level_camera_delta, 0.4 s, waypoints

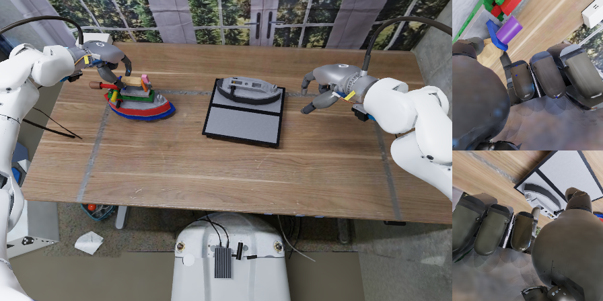R 206 584 414, -15 99 1, -19 -2 -98, 48, tips -72 -135 228, -71 -195 229, -31 -144 132, -12 -150 119, 3 -158 114. L -341 674 571, -5 100 1, 8 0 100, 26, tips -66 147 221, -66 183 222, -29 146 128, -12 151 120, 5 160 111. Camera 855, -1 91 42, 100 2 0

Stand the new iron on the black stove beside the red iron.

R500500500500500500502t500500500i500500500r500500500 L503508503500500500474r500500500
